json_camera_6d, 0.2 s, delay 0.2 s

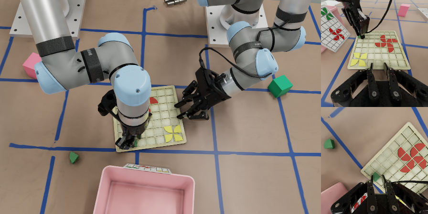R -79 100 857, -7 49 87, 59 -68 43, 32. L 62 13 919, -74 43 52, -16 -86 48, 39. Camera 817, 7 -50 -87
{"right": {"position": [-0.079, 0.100, 0.857], "rotation": [-0.804, -0.543, 0.243, 0.591, -0.683, 0.429], "gripper": 0.032}, "left": {"position": [0.062, 0.013, 0.919], "rotation": [-0.650, -0.273, -0.709, -0.162, -0.862, 0.481], "gripper": 0.039}}

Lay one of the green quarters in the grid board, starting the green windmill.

{"right": {"position": [-0.077, 0.097, 0.859], "rotation": [-0.804, -0.543, 0.243, 0.591, -0.682, 0.431], "gripper": 0.032}, "left": {"position": [0.062, 0.013, 0.919], "rotation": [-0.650, -0.273, -0.709, -0.162, -0.862, 0.481], "gripper": 0.039}}
